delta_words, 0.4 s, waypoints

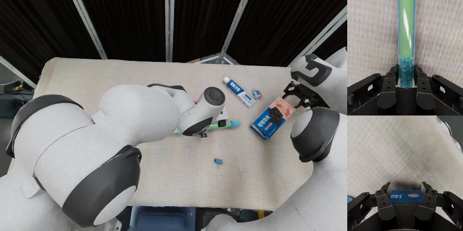R 592 823 398, -7 99 -7, 70 0 -71, 56. L 136 839 264, 0 100 0, 13 0 -99, 25. Camera 863, 2 93 36, 100 -2 0

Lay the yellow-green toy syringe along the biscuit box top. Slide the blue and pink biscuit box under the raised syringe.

R left 13 up 2 near 12 tipaway 1 cw 2 tipright 1 close 1 L left 1 up 30 close 25
